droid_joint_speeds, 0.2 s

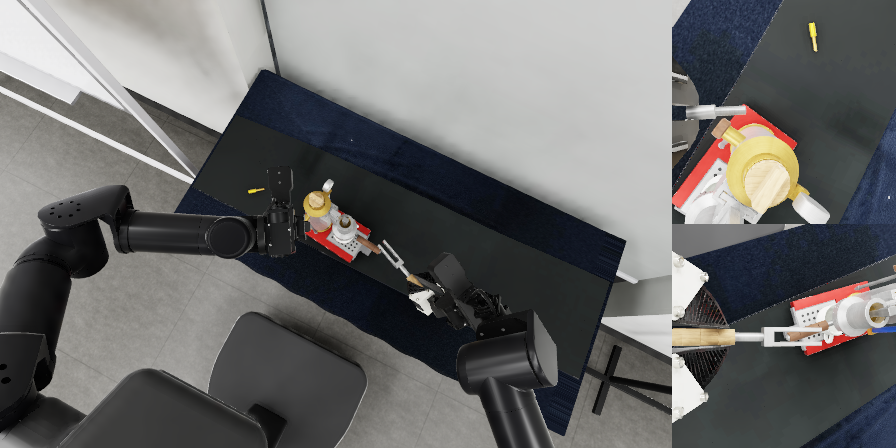R joints -37 -61 47 -115 -23 59 47, 448 -207 196, 16 37 -91, 91 -41 -1, 18. L joints -52 38 -80 -105 128 -7 84, 436 123 208, 24 12 -96, 50 -87 2, 12. Camera 273 -83 1174, 22 12 -97, 45 -89 -1

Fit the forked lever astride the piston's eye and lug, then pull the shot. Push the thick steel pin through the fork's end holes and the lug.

[-0.38, 0.23, 0.36, 0.26, 0.34, -0.24, 0.39, 1.00, -0.10, 0.02, -0.07, -0.03, 0.00, 0.34, -0.10, 1.00]
